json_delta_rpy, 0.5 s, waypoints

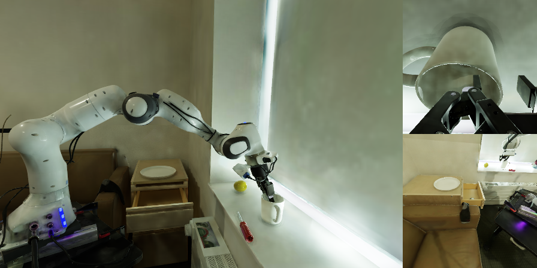R 628 -574 128, 19 -27 -94, 71 70 -6, 49. Camera -201 -843 520, 78 61 -14, 62 -79 2

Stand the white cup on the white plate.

{"arm": {"position": {"x": -1.6, "y": -4.1, "z": -0.6}, "rotation": {"roll": -0.3, "pitch": -0.4, "yaw": 0.4}, "grip": 0.57}}
